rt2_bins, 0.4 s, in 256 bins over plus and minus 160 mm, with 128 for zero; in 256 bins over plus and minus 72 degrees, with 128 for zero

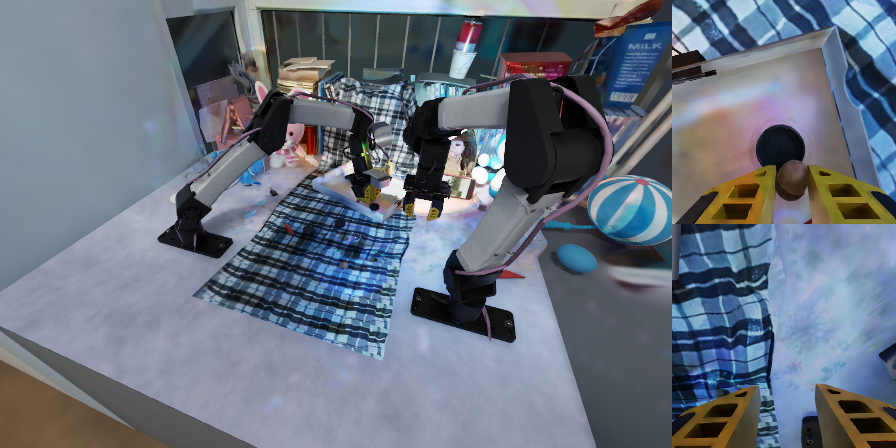R 181 -219 98, -1 -1 -100, 0 -100 1, 33. L 306 -63 27, -27 -33 -90, -83 56 4, 18. Camera -417 -215 532, 73 26 -63, 33 -94 -1

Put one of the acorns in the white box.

0 128 128 128 128 128 128 164 128 128 128 128 128 128 243
